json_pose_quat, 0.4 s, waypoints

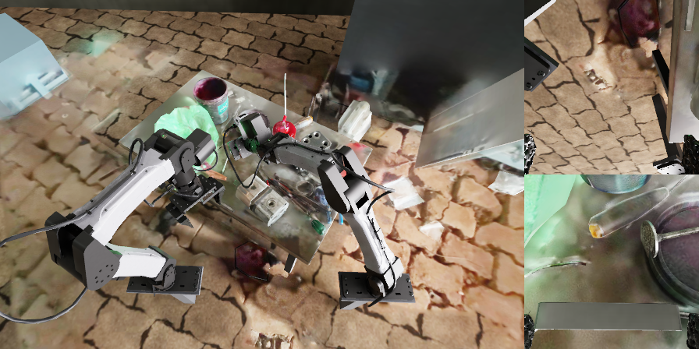R 468 111 70, 61 44 -66, 59 -81 1, 93. L 140 186 175, -17 -18 -97, 73 -68 0, 94. Camera -172 25 876, 53 1 -85, 3 -100 1
{"right": {"position": [0.468, 0.111, 0.070], "rotation": [0.123, -0.866, -0.286, -0.391], "gripper": 0.093}, "left": {"position": [0.140, 0.186, 0.175], "rotation": [0.050, 0.910, 0.395, -0.116], "gripper": 0.094}}

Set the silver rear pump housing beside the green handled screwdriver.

{"right": {"position": [0.392, 0.043, 0.123], "rotation": [0.109, -0.890, -0.283, -0.341], "gripper": 0.094}}
